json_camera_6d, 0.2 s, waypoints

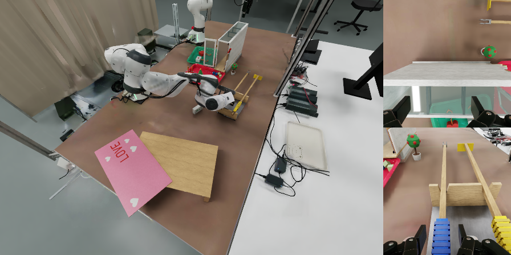R 272 -209 1139, 47 -23 86, 83 44 -34, 50. L 425 -888 1205, 2 58 81, -52 70 -49, 87. Camera 864, -2 -59 -81
{"right": {"position": [0.272, -0.209, 1.139], "rotation": [0.297, -0.871, -0.392, 0.833, 0.437, -0.339], "gripper": 0.050}, "left": {"position": [0.425, -0.888, 1.205], "rotation": [0.854, 0.414, -0.315, -0.520, 0.701, -0.488], "gripper": 0.087}}

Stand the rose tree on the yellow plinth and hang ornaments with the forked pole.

{"right": {"position": [0.273, -0.208, 1.143], "rotation": [0.299, -0.874, -0.382, 0.838, 0.432, -0.333], "gripper": 0.010}, "left": {"position": [0.424, -0.888, 1.205], "rotation": [0.854, 0.414, -0.315, -0.520, 0.700, -0.489], "gripper": 0.088}}
